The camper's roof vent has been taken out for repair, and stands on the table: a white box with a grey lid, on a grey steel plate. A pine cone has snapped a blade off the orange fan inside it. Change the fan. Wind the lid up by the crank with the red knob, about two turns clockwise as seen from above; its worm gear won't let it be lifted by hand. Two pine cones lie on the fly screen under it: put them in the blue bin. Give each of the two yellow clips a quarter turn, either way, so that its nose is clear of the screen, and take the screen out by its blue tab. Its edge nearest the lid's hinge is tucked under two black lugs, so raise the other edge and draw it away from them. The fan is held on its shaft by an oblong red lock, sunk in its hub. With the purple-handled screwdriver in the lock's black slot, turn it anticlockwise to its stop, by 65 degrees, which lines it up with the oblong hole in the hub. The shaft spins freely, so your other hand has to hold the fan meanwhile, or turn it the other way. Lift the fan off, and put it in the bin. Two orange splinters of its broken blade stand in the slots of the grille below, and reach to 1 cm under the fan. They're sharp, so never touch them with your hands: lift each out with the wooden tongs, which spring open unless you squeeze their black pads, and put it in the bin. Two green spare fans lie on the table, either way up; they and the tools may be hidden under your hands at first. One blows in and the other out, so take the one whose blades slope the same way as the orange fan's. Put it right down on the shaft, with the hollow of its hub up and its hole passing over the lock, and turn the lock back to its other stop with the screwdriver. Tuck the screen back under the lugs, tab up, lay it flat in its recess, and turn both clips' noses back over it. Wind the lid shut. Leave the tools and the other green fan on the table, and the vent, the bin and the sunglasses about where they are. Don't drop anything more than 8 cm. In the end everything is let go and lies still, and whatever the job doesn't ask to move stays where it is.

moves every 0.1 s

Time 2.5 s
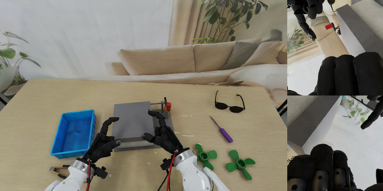C547 R495634329404484523481479404094e572619217 L472633322596484525480524595099e405606207

R510499515502495485490 L486501502501504514486
R520498530504490470490 L472502503502508528486
R529490541507489465486 L464499506504510534488
R528489542507488465490 L466498505504510533493
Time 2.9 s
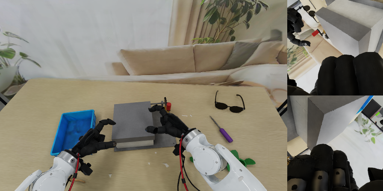C547 R501635337402517511487487402078e580616227 L463636323598516515483516597081e394600209

R526491541506488464487 L466497506504510533489
R526492541506488464490 L467498506503510533492
R525492540506488465486 L467498506503510533490
R525492541506488465491 L468498506504511533493
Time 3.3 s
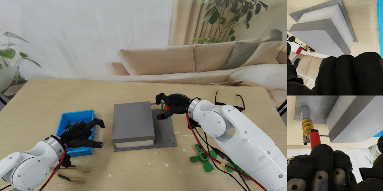C547 R512634352423564497501497400057e589608249 L448637325580560503492506600065e380588217

R525492541506488465487 L468498506504511533489
R525492541506488465490 L468499505503510533492
R513494525503493480500 L469499504503510533489
R501495509501498495500 L470500504503510533492
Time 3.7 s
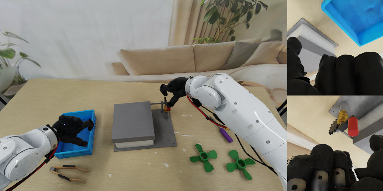C547 R521631366458591493515499401043e588598267 L432637327536593498508500600045e371576226

L483499503501506519500
L498498501500502504500
hold
hold
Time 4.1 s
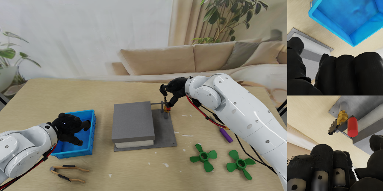C547 R521632366459591493516499401043e587598267 L429637327526596497511500599044e370573228

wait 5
R501515500
R501530501
R501529498
R500523497
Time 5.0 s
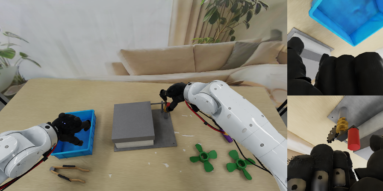C547 R521640366459591493516499401043e586600266 L430637327526596497511500599044e370573228

R500520500
R500516499500500500460
R500507498500500500460
R501501500500501500485
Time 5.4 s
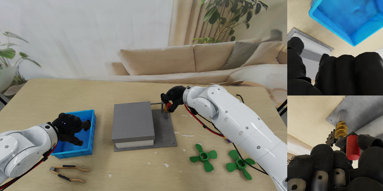C547 R521644366459591493516499401018e586601266 L430637327526596497511500599044e370573228

R501501500500501500485
R501501500500500500485
R497501500
R492501500
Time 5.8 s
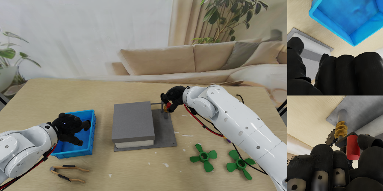C547 R520644366458591493516499401018e585601266 L430637327526596497511500599044e370573228

R485501504
R482501509
R484501515
R489501519
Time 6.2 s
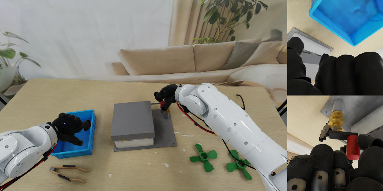C547 R513644370458590493517500401018e580602270 L430637327526596497511500599044e370573228

R495501522
R501501523
R508501523
R513501522
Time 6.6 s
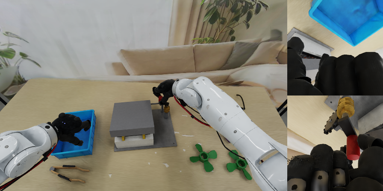C547 R512644378458590492517500401018e575600276 L430637327526596497511500599044e370573228

R519501519
R523501515
R527501509
R530501504
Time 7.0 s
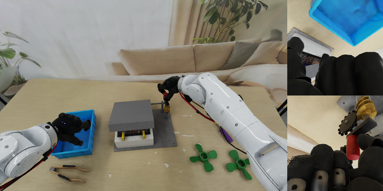C547 R520644383458590493517500401018e575597278 L430637327526596497511500599044e370573228

R528501497
R524501492
R520501486
R517501482
